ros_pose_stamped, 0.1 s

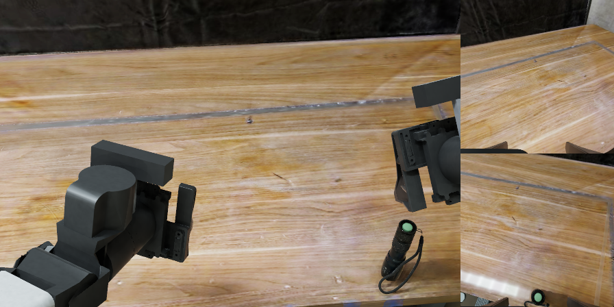R 330 -302 221, 71 15 -68, 23 -97 2, 73. L 347 55 176, 83 -39 -41, -42 -91 0, 74. Camera -118 0 769, 70 -6 -71, -9 -100 -1
right_pose: {position: {x: 0.3304, y: -0.3015, z: 0.2213}, orientation: {x: -0.911, y: -0.112, z: -0.395, w: 0.036}}
right_gripper: {position: 0.0727}
left_pose: {position: {x: 0.3466, y: 0.0548, z: 0.1764}, orientation: {x: 0.819, y: -0.181, z: 0.532, w: 0.118}}
left_gripper: {position: 0.0738}

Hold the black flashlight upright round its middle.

right_pose: {position: {x: 0.3231, y: -0.3021, z: 0.2067}, orientation: {x: -0.918, y: -0.146, z: -0.363, w: 0.068}}
left_pose: {position: {x: 0.3464, y: 0.0269, z: 0.1440}, orientation: {x: 0.811, y: -0.212, z: 0.528, w: 0.136}}
